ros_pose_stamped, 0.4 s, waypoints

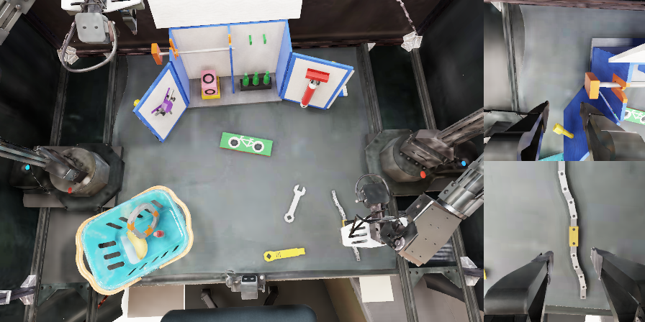R -177 -277 89, 25 4 -97, 11 -99 -1, 34. L 275 264 293, 0 -1 -100, 4 -100 1, 32. Camera -182 14 814, 25 -1 -97, -5 -100 -1
right_pose: {position: {x: -0.1768, y: -0.2769, z: 0.0893}, orientation: {x: -0.991, y: -0.052, z: -0.126, w: 0.013}}
right_gripper: {position: 0.0338}
left_pose: {position: {x: 0.2754, y: 0.2644, z: 0.2928}, orientation: {x: 1.000, y: 0.021, z: 0.001, w: 0.003}}
left_gripper: {position: 0.0324}

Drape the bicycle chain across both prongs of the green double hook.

right_pose: {position: {x: -0.1802, y: -0.2831, z: 0.0286}, orientation: {x: -0.992, y: -0.040, z: -0.119, w: 0.006}}
right_gripper: {position: 0.0347}
left_pose: {position: {x: 0.2754, y: 0.2645, z: 0.2929}, orientation: {x: 1.000, y: 0.021, z: 0.000, w: 0.003}}
left_gripper: {position: 0.0325}
